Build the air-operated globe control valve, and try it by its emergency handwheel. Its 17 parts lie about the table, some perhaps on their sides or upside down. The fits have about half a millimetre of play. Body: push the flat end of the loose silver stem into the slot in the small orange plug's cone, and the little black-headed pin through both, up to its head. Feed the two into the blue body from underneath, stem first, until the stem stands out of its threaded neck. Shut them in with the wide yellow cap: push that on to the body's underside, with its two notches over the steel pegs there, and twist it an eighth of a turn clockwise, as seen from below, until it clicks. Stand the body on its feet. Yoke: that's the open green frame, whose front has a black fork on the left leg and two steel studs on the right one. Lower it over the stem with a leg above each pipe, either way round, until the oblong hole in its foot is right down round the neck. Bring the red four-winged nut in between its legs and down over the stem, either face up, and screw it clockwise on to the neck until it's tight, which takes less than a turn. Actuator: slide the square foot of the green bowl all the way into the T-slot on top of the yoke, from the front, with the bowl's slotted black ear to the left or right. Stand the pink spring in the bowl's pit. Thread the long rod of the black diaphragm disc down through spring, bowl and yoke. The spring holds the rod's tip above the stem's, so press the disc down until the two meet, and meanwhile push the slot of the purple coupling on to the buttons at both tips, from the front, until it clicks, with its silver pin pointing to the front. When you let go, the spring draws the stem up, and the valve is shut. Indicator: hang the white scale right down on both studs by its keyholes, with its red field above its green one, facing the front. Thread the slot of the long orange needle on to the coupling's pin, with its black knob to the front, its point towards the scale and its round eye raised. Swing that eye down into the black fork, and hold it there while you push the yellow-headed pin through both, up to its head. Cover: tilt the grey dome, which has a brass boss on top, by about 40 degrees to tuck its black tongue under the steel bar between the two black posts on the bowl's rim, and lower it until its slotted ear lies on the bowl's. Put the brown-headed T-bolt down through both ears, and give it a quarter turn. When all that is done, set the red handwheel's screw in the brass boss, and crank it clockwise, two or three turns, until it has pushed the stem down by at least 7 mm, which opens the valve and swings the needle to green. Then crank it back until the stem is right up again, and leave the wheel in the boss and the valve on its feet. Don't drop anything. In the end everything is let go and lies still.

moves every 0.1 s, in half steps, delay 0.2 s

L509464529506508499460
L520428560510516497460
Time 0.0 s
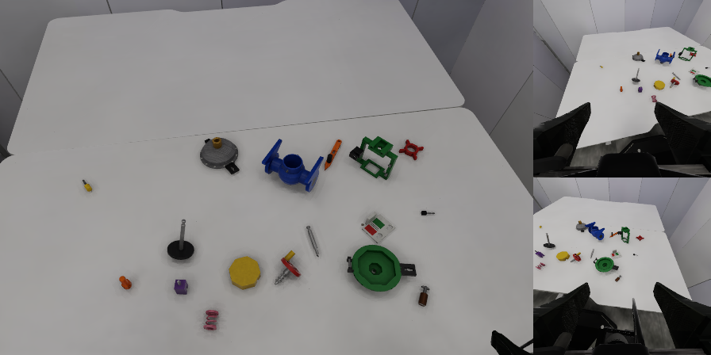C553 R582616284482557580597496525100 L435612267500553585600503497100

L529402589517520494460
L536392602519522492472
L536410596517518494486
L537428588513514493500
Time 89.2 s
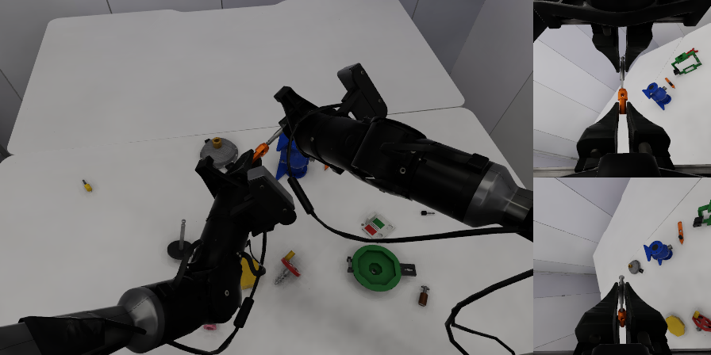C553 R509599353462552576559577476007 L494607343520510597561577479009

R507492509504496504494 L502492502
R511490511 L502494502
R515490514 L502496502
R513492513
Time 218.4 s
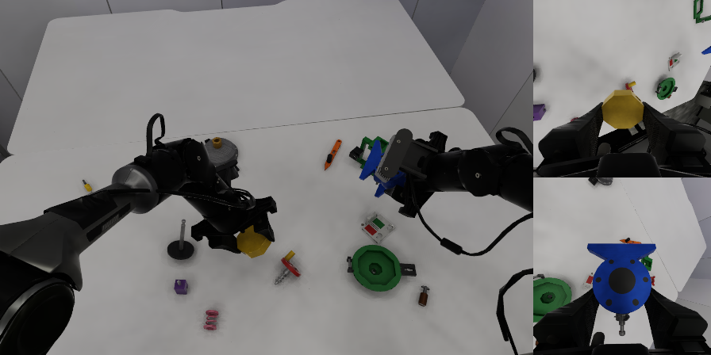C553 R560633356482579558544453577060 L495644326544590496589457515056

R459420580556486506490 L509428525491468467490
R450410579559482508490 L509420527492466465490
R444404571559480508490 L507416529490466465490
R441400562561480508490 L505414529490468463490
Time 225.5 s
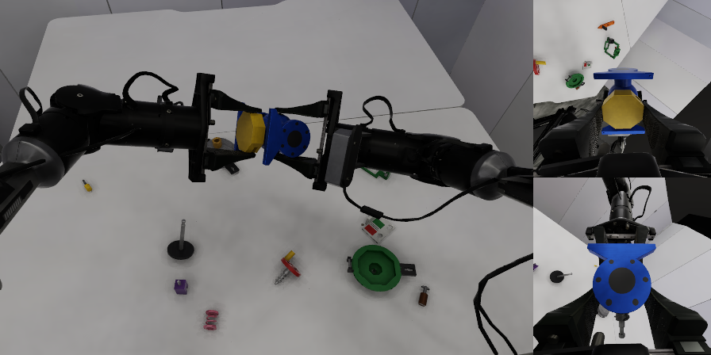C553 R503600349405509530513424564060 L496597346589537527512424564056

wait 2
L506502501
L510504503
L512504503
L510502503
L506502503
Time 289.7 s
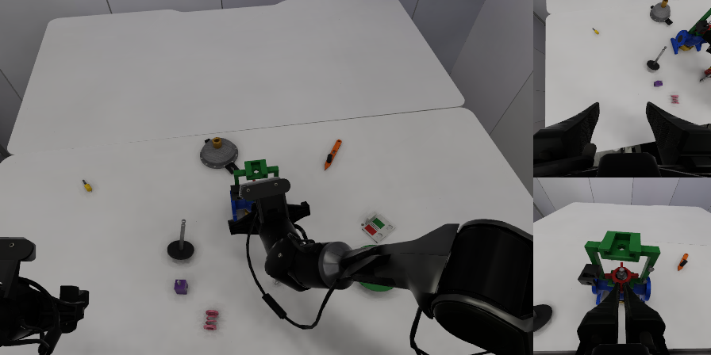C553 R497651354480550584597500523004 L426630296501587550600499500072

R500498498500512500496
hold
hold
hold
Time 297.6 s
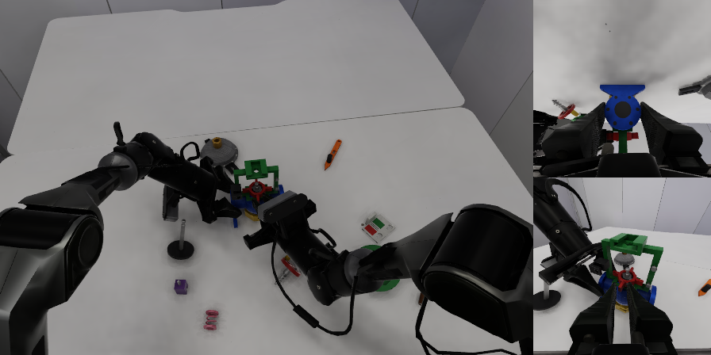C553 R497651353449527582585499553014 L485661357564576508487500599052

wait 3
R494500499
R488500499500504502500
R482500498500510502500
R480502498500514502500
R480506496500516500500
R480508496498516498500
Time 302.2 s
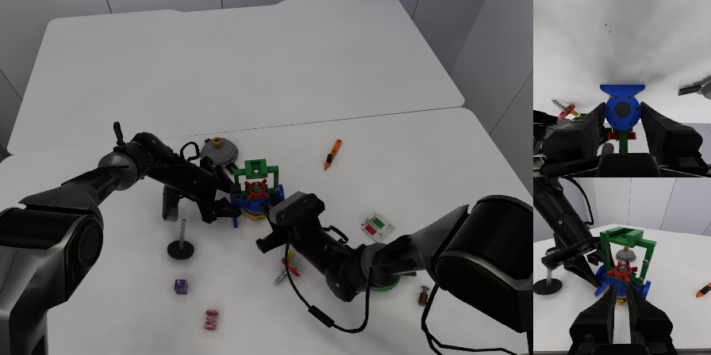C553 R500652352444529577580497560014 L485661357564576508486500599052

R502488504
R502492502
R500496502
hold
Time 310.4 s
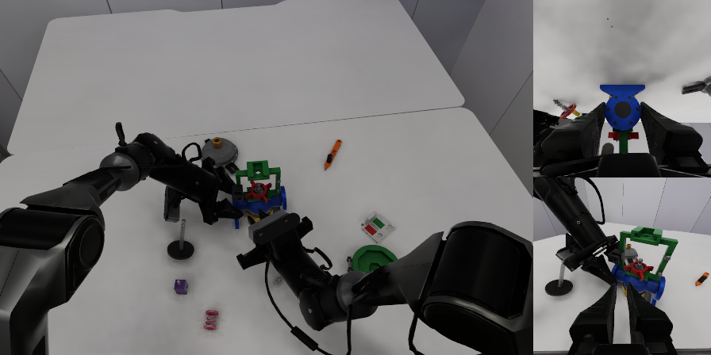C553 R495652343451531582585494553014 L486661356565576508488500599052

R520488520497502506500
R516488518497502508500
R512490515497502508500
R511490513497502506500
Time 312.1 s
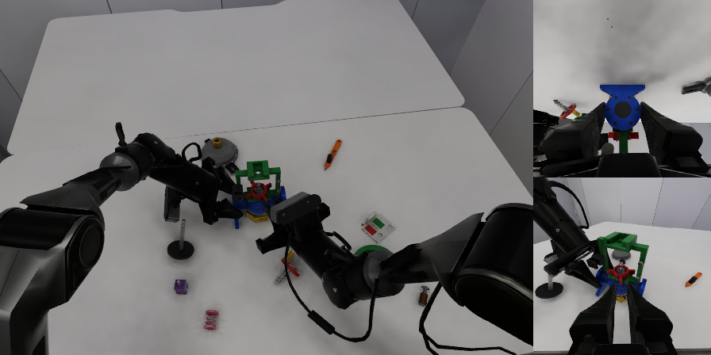C553 R502650350451532581585500552014 L486661356565576508488500599052

hold
R495502508
R491504513
R488504517
R488508519502502500500
R488510519
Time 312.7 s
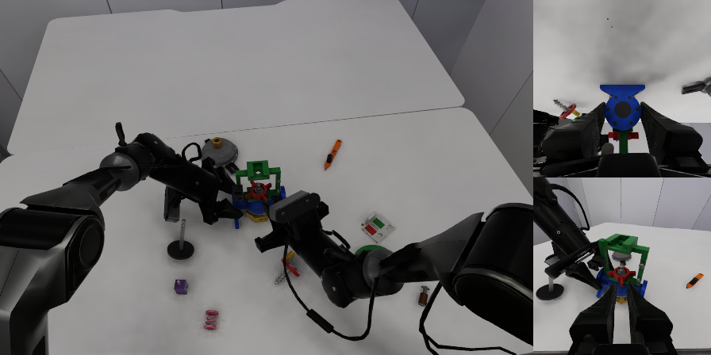C553 R502649350450532581585500553014 L486661356565576508488500599052

R490510519
R492508519
R494506515
R497506510
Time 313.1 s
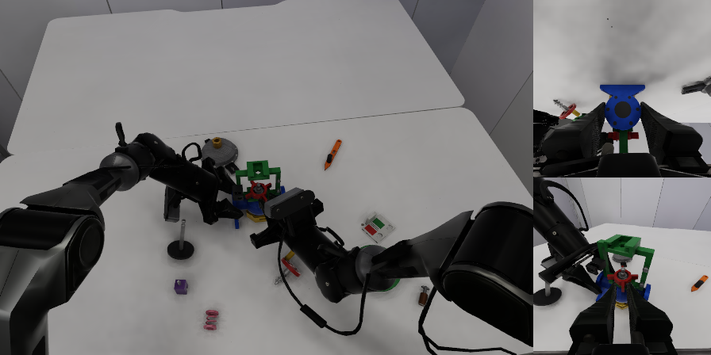C553 R500650353450531581585501552014 L486661356565576508488500599052

R499506506
R500506504
R500506504
R500504504
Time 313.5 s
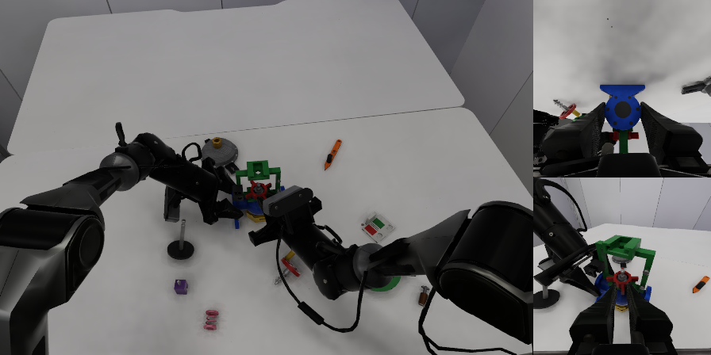C553 R499650354450531581585501552014 L486661356565576508488500599052

R502502504
hold
hold
hold
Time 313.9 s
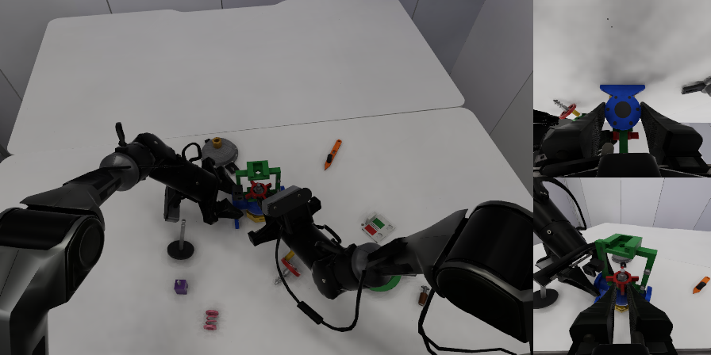C553 R499651354450531581585500552014 L486661356565576508488500599052

hold
R500500500500500500486
R500500500500500500486
hold
hold
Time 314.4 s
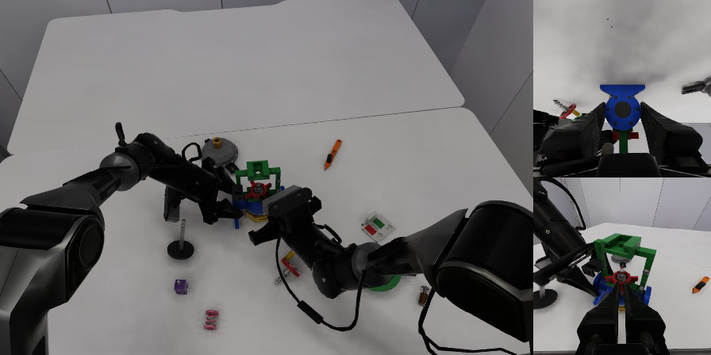C553 R499651354451531581585500552004 L486661356565576508488500599052

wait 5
R500496498500496500496
R500490498500492500496
R502486500500482500496
R504482500498474500496
R504478500500470500496
R504474498500468500496
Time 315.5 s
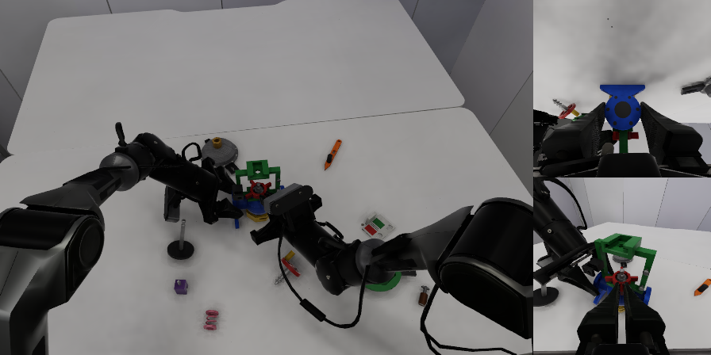C553 R499651355445533577581499558004 L486661357565576508487501599052

R502474498502478502496
R500476496502488502496
R498476496502496504496
R498476496503498506496
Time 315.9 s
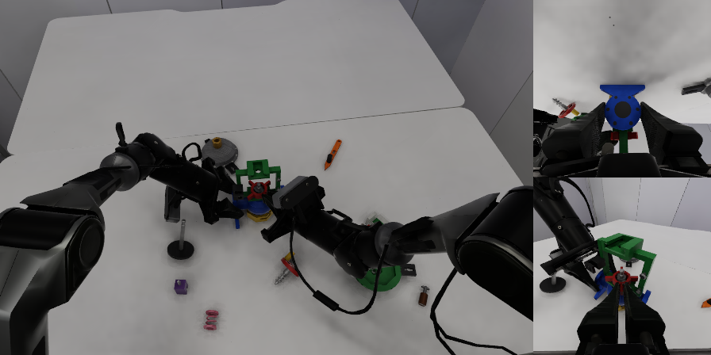C553 R500650355437535569573499568004 L486661356565576508486501599052

R498476498503498506496
R498476498503498506496
R498478498503500506496
R496478500504500504496 L498500504
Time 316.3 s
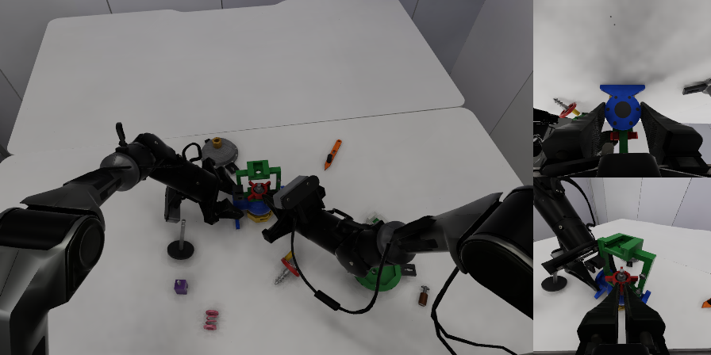C553 R500650355436535568573499568004 L486661356565576507487502599052

R496480502504500504496 L495500506
R494480503504500504496 L495500506
R494482503504500504496 L495500506
R500500500500500500496 L495502506
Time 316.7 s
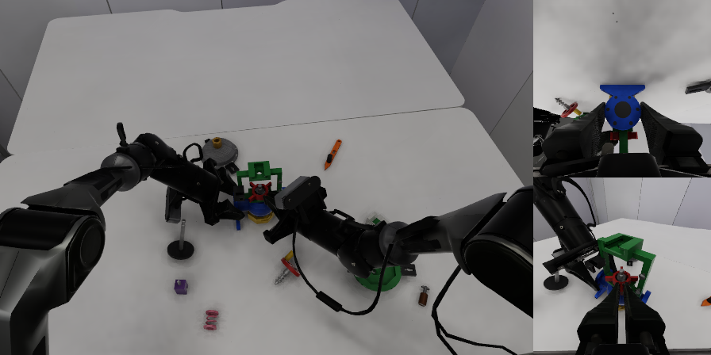C553 R501650354436536568573500569004 L486661356565576507488502599052

R500500500 L495504506
L495504506
L495502506
R500504500502500500496 L495502506
R498508500504498502496 L495502506
R498510500 L496502504
R498510500 L496502504
R498510498 L498502502
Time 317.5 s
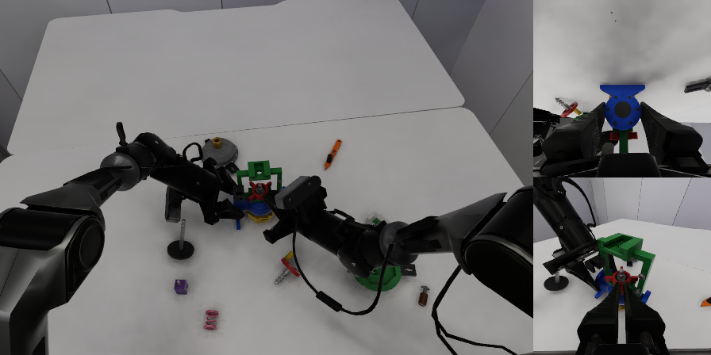C553 R501650354436535568573500568004 L486661356565576507488501599052

R498508498
R498508498
R498508498
R498508498
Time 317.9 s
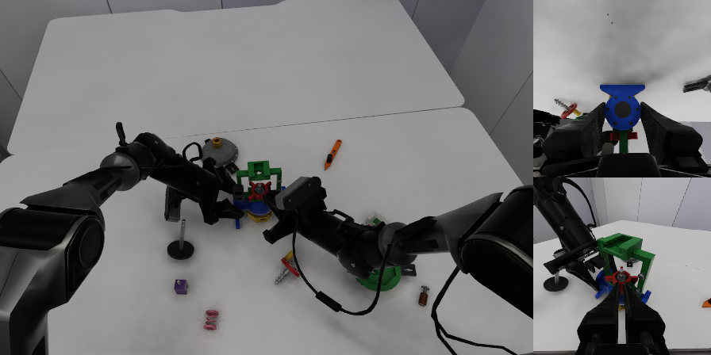C553 R501650354436534568573500569004 L486661356565576507489500599052

R498508498
R500506498
R500504498
R500504498
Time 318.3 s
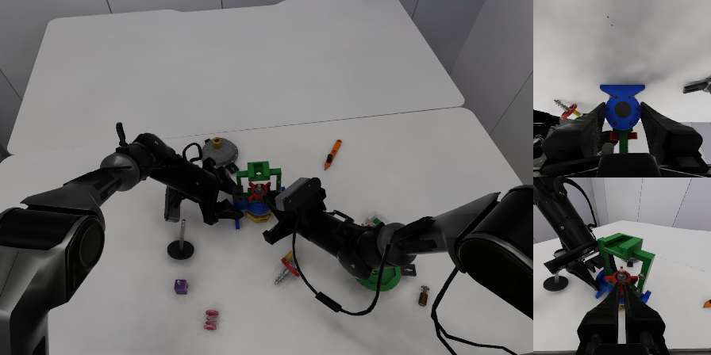C553 R500650354435533568573500569004 L486661356565576507489500599052

R500504498
R498506498498512498496
R496506496498522498496
R496506496498532500496
R496506496498534500496
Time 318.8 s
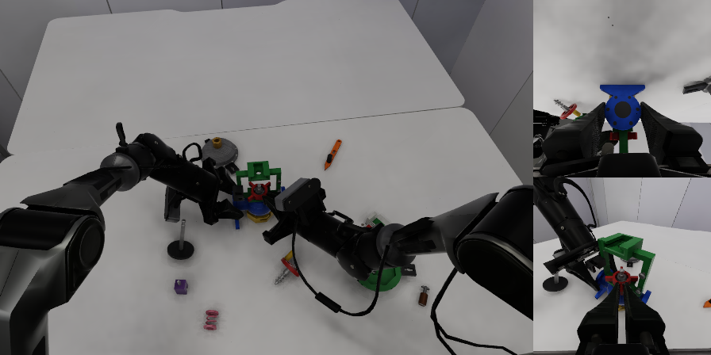C553 R500651354438533571575499566004 L486661356565576507488500599052

R496506496498534500496
R496506496498534500496
R496504498498536500496
R494504497496536500496
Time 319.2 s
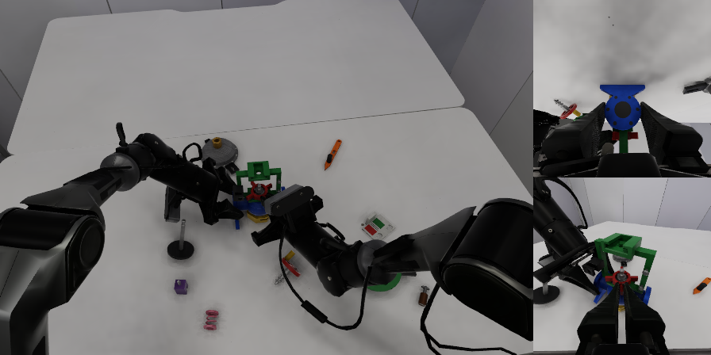C553 R500651354450533580585499553004 L486661356565576507488500599052

R494504497496536500497
R494504497496536500497
R494504495498536502497
R494504497498536502497
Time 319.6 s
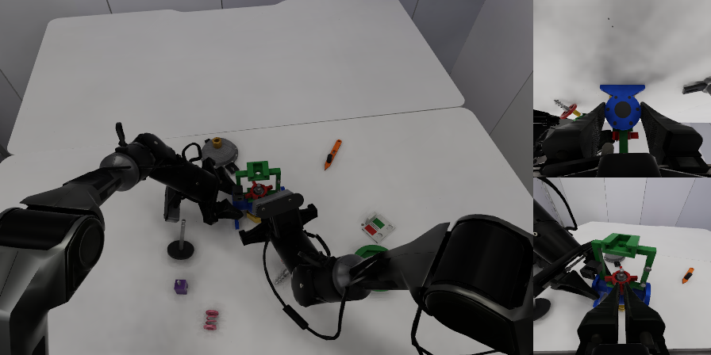C553 R498651353469533589594498534004 L486661356565576507488500599052

R494504497498536504496
R494504497495536506496
R492504497495536506496 L504500498
R492504497495536506495 L506500499
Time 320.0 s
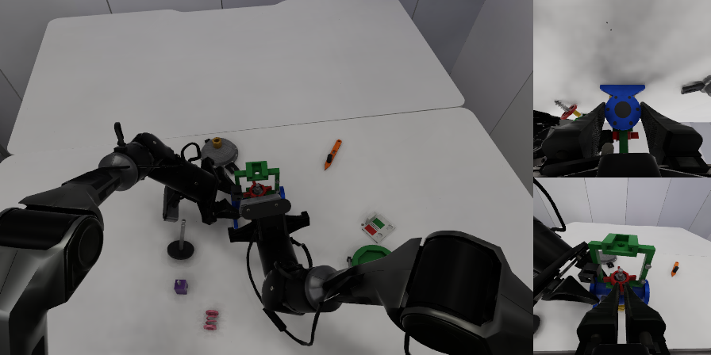C553 R498651353486532594599496516005 L485661356565576508489500599052

R492504497495524508495 L506500499
R494504495497514508494 L506500499
R492504495497506508494 L506500499
R492504497497504508494 L506500499
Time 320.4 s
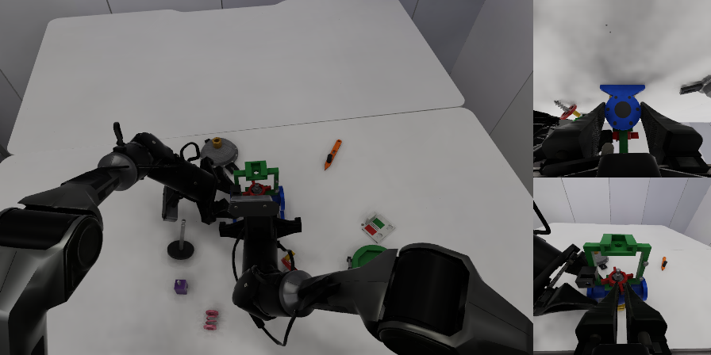C553 R498651353500532595600496502007 L485661356564576508488500599052

R492502497497502508494 L506500499
R492502497497502508494 L506500499
R492504497497502506494
R492502497497500506494
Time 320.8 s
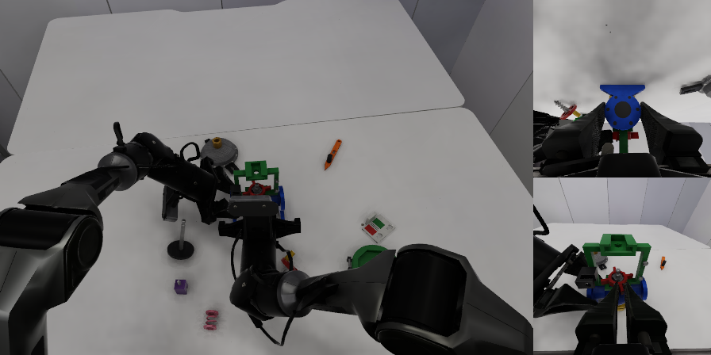C553 R498651353501532595600497501007 L485661356564576508488500599052

R494502497
R494502497
R494502497
R496502498500500502514
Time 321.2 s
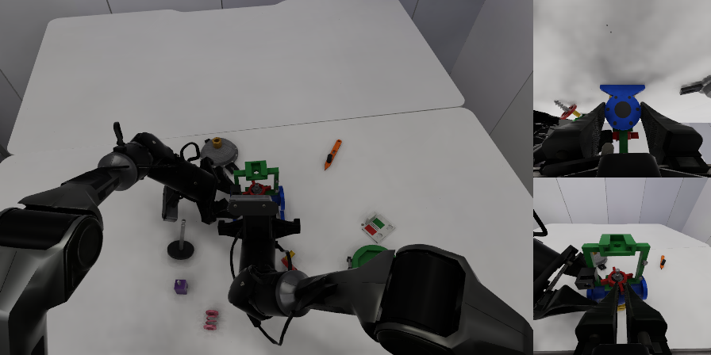C553 R498651353501532595600498499007 L485661356564576508488500599052

R500500500500500500507
hold
R504508500497496490500 L501500494504508500490
R504514500499480488500 L501500492504510500490
R506516501501466488500 L501500492502510500490
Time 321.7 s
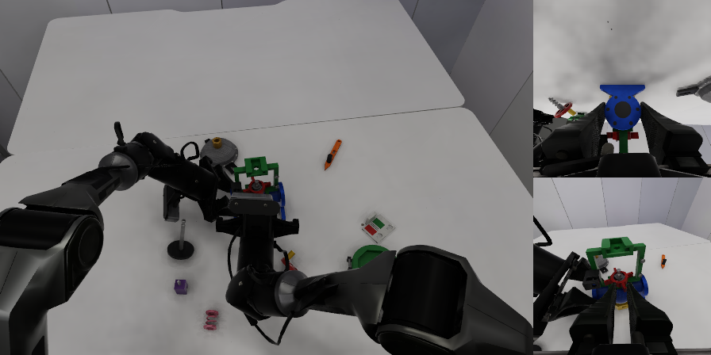C553 R497649353501531595600504498014 L485661358564576510483502598052

R504522500503454486500 L501500492502508500490
R506528503501450486500 L501500492500506500490
R508528503501450486500 L501500494
R506528499501450486500 L501500494
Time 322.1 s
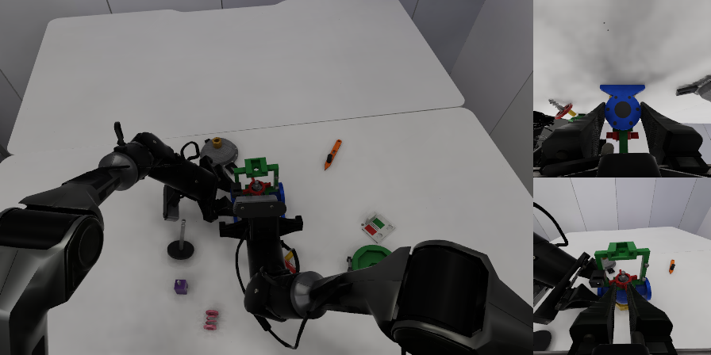C553 R496647353486527595599505514014 L485661358564576510484500599052

R506528497503450486500 L501500494
R508530497503450486500 L501500494
R510530497501466486500 L501500494
R513528495499482486500 L500500496
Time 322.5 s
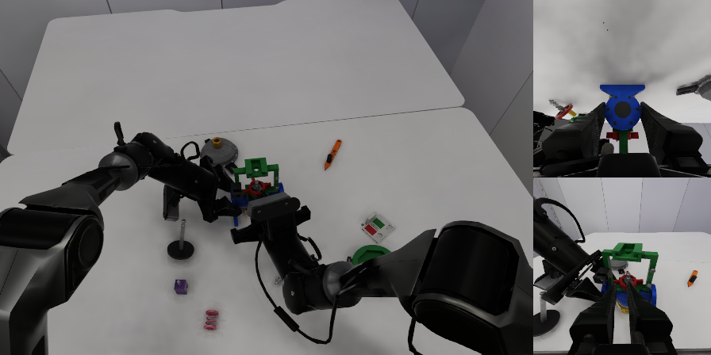C553 R495647353461524589592505539014 L485661358564576510485500599052

R514526497499494486500 L500500496
R516526498500498484500 L500500496
R516526498500498484500 L500500496
R516526498500498484500
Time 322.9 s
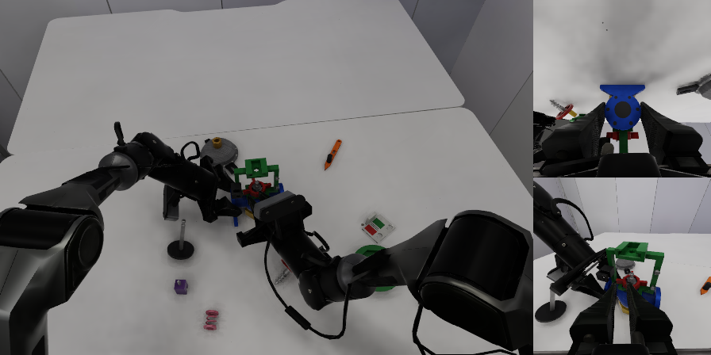C553 R495648353452523585587505548014 L485661358564576510486500599052

R514522499499498486500
R510516501499498490500
R506514501499500494500
R506512501
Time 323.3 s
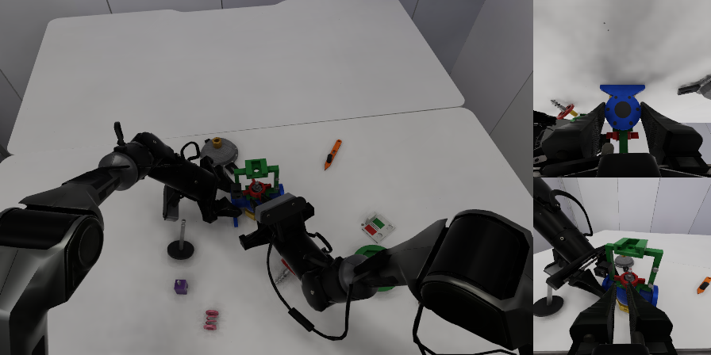C553 R496649352452524584587501549014 L485661357564576509486500599052

R506512501
R506512501
R504510500
R504510500
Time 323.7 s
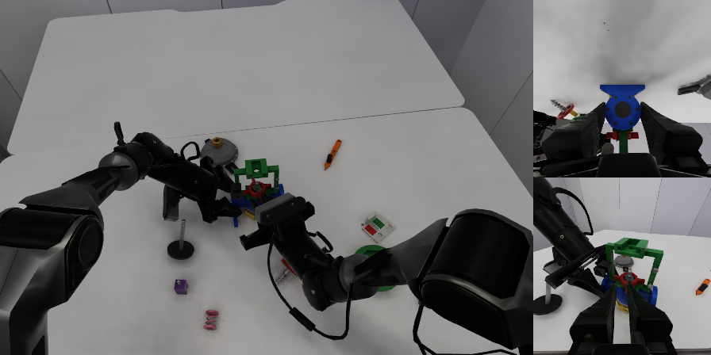C553 R496649352452524584587500550014 L485661357564576509486500599052

R504510500
R504508500
R504508500
R502508500
R502508498
R502508498
R502508498
R502506498
R502506500
R502506500
R502506500
R505502492
R508498485
R512504485498496498500
R511508487498492498500
R511508491498490500500
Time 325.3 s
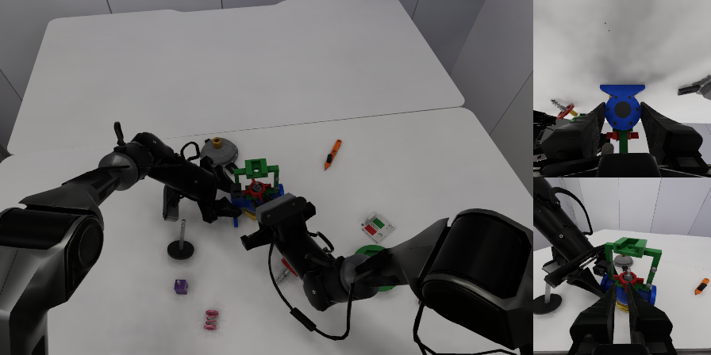C553 R497650352452526584587499549014 L485661357564576509486500599052

R494480499507490507500
R483462508511486509500
R480456514513484509500
R480454516513484509500
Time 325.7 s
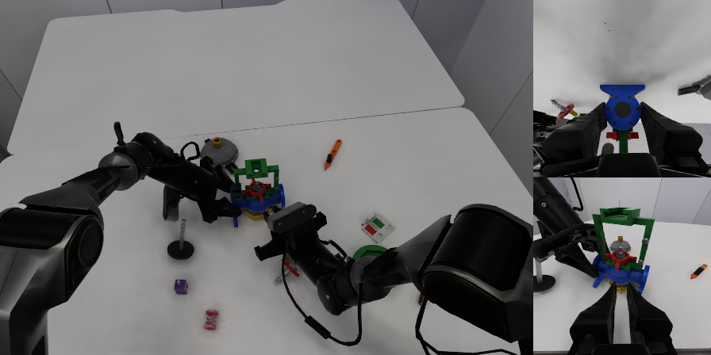C553 R502658350452534581586499552014 L485661357564576509486500599052

R479454510513488509500
R475454505513492509500
R476454503513494509500
R476454503513494509500
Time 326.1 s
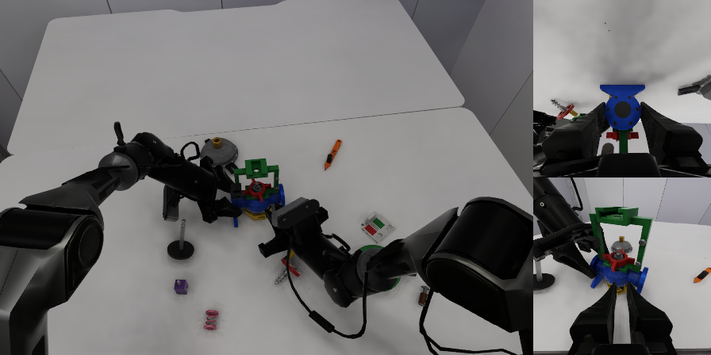C553 R503658352449534579584499555014 L485661357564576509486500599052

R476454503513494509500
R476454503513494509500
R477456504513496509500
R481460504511496509500
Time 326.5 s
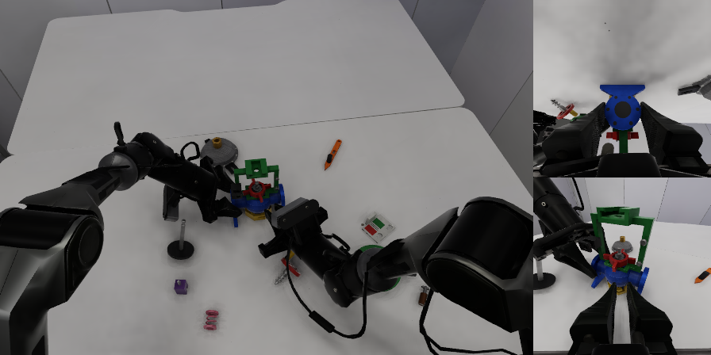C553 R502657351448534578583499556014 L485661357564576509486500599052

R488470503507498507500
R492484501504498504500
R496494500
hold
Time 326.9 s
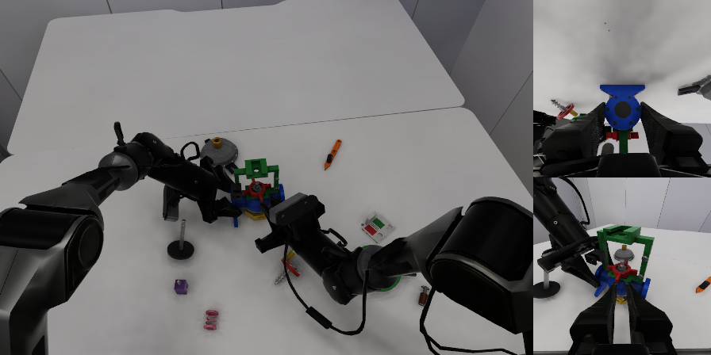C553 R500653353446528579582500557014 L485661357564576509486500599052

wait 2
R496500502
R491498505
R487498509
R487502509
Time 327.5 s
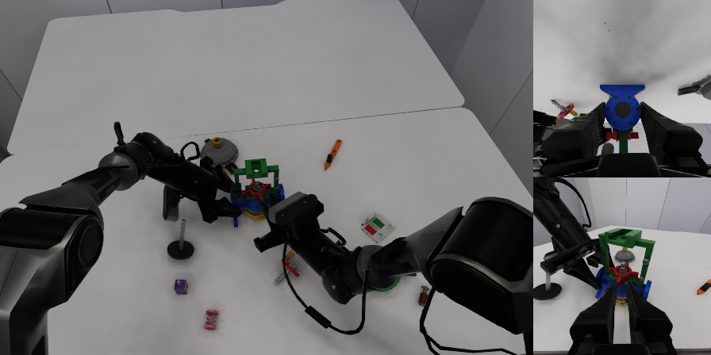C553 R500652353445527579582500557014 L485661357564576509486500599052

R489510507
R496516504
R502520500497500494500
R506522501497500494500
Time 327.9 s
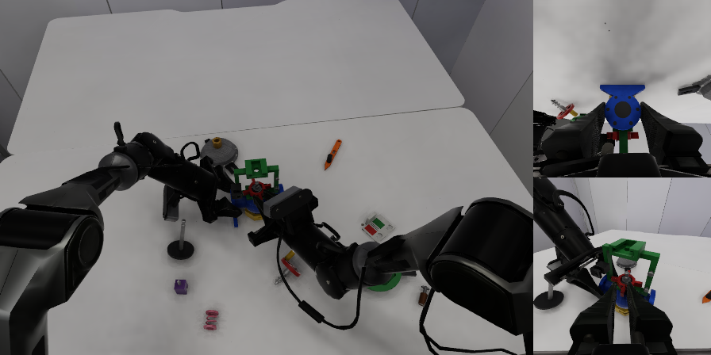C553 R496649354444524579582501558014 L485661357564576509486500599052

R506522499497502494500
R506518501496502496500
R504512500
R502506500
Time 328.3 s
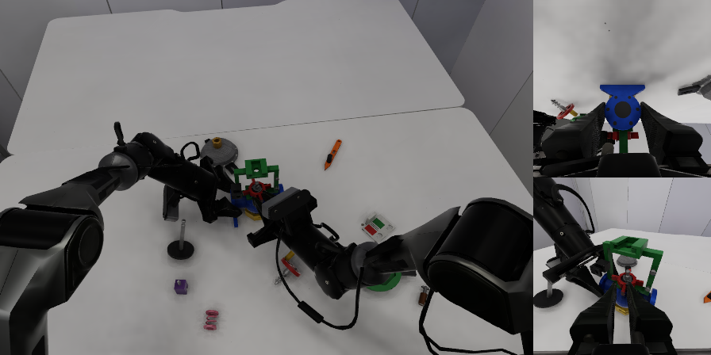C553 R497651354444526579581500558014 L485661357564576509486500599052

hold
hold
hold
hold
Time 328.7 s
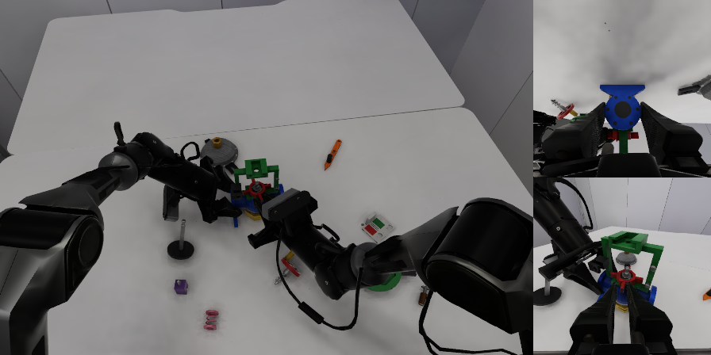C553 R497652354445527579582500557014 L485661357564576509486500599052

R494500497500506500500
R490500495500512500500
R490498495500510500500
R488498495500512500500
R485500494500512500500
R485498494500510500500
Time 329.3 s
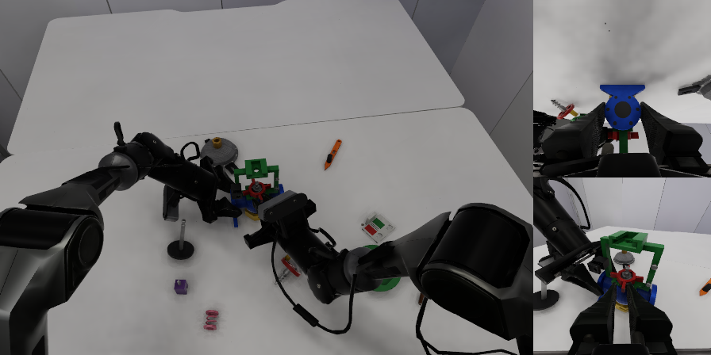C553 R497652354450527582585500552014 L485661357564576509486500599052

R479498494500508500500
R475500491502510500500
R475500491
R500500500500500500500
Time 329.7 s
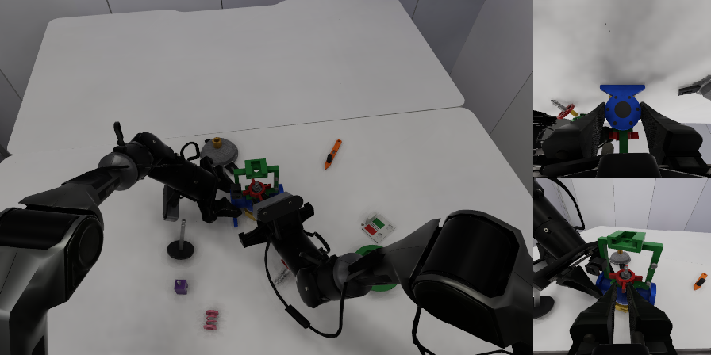C553 R496652354457528586590500544014 L485661357564576509486500599052

R500500500500500500500
hold
hold
hold
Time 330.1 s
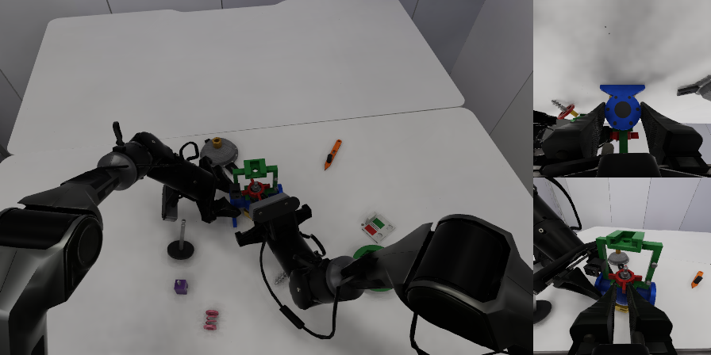C553 R496652354460527588591500541014 L484661357564576509486500599052

R502498498500486500500
R508496497502472500500
R511496489502472500500
R514494485502480502500
R514488485502488502500
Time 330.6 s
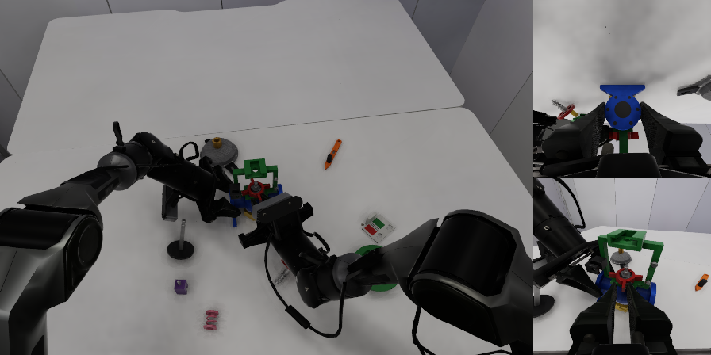C553 R496653354454528584587499548014 L484661357564576509486500599052

R515484488504492504500
R515482492504494504500
R517482492506494505500
R515484493506496505500
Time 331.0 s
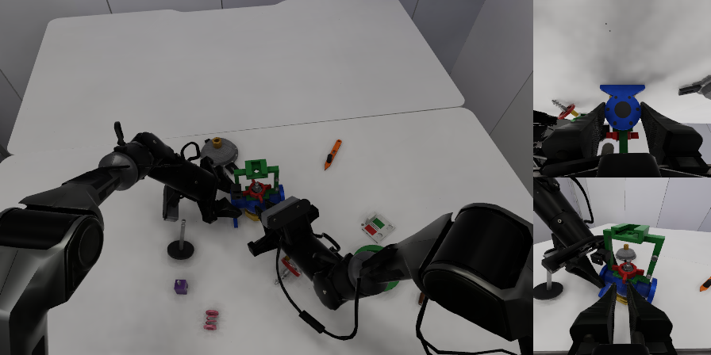C553 R498654350447529579583499556014 L485661357564576509486500599052

R510484497504498504500
R506484501
R506484503
R506486505
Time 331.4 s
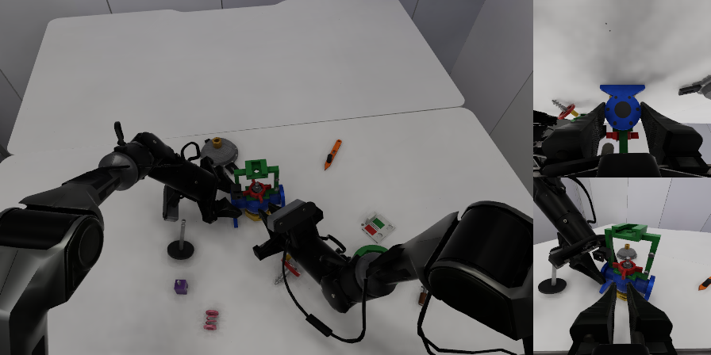C553 R499653349445529579582500557014 L485661357564576509486500599052

R506488503
R504488502
R502492502
R502496502
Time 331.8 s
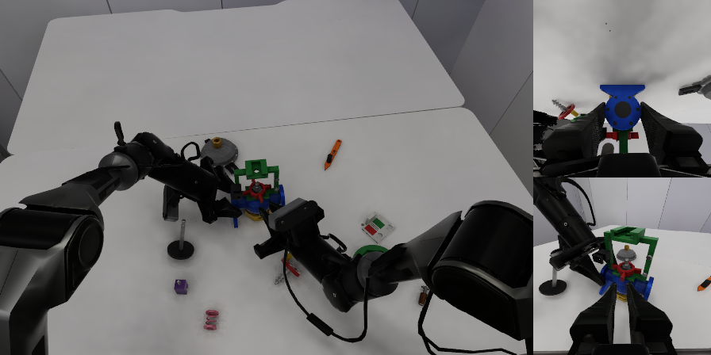C553 R500652349445528579582500557014 L485661357564576509486500599052

hold
hold
hold
hold
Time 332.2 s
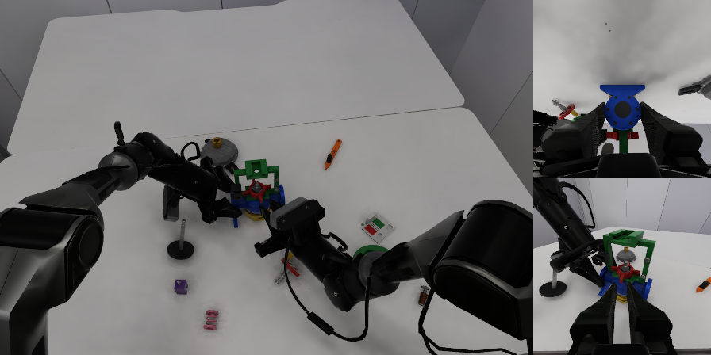C553 R500652350445527579582500557014 L485661357564576509486500599052

R526486497496494498540
R551472495490490497540
R563468495486488495540
R568486483483488490540
R573504473481488486538
